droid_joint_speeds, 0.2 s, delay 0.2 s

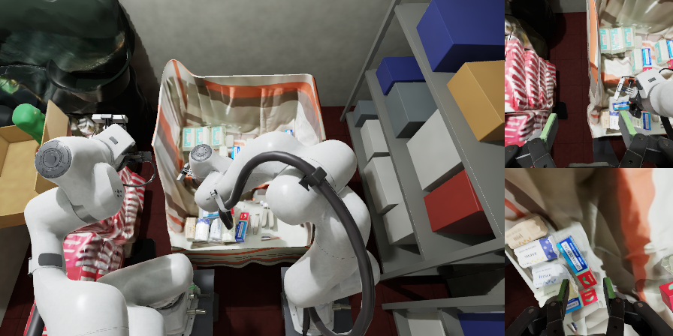R joints 14 20 30 -133 -17 152 -10, 371 126 53, 1 5 -100, 93 -36 -1, 50. L joints 15 -63 -1 -159 -9 126 20, 348 314 407, 51 1 -86, 1 -100 0, 83. Camera -82 -38 1125, 47 -1 -88, -3 -100 0

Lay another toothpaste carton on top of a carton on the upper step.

[0.07, 0.47, -0.17, 0.18, -0.35, 0.21, -0.29, 0.45, 0.00, 0.00, 0.00, 0.00, 0.00, 0.00, 0.00, 0.09]
